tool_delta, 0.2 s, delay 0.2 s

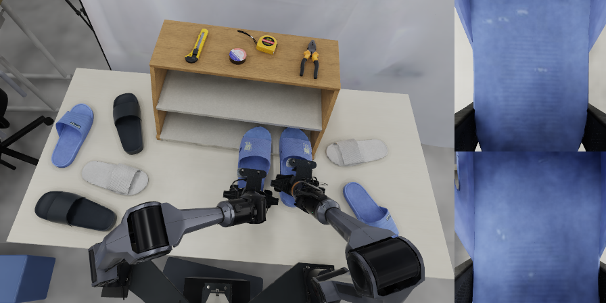R 243 845 277, 9 88 47, 99 -1 -17, 82. L 95 839 238, 6 90 42, 99 0 -14, 75. Camera 893, 3 91 42, 100 -3 0

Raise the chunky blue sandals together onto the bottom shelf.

R558496535502498500461 L560504533499497500461
